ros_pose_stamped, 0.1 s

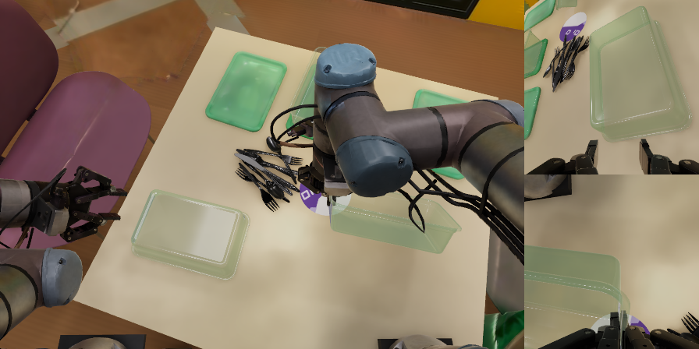R 320 -143 115, -20 -9 -98, 9 99 -12, 3. L 317 283 93, 28 -55 -79, -81 31 -50, 45. Camera 67 -5 769, 42 -1 -91, -1 -100 0
right_pose: {position: {x: 0.3201, y: -0.1434, z: 0.1153}, orientation: {x: -0.052, y: -0.992, z: 0.053, w: 0.098}}
right_gripper: {position: 0.0031}
left_pose: {position: {x: 0.3167, y: 0.2826, z: 0.0928}, orientation: {x: 0.488, y: -0.810, z: 0.325, w: 0.026}}
left_gripper: {position: 0.0454}

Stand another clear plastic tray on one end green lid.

right_pose: {position: {x: 0.3241, y: -0.1451, z: 0.1163}, orientation: {x: -0.059, y: -0.992, z: 0.055, w: 0.095}}
right_gripper: {position: 0.0004}
left_pose: {position: {x: 0.3165, y: 0.2827, z: 0.0925}, orientation: {x: 0.488, y: -0.810, z: 0.326, w: 0.026}}
left_gripper: {position: 0.0459}
